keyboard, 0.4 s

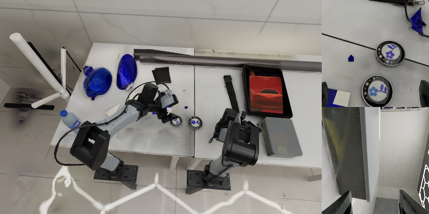R 481 833 331, 98 17 -6, 17 -99 -1, 49. L 65 776 434, 79 57 22, 27 0 -96, 93. Camera 931, 0 87 50, 100 0 0

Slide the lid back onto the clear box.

esc
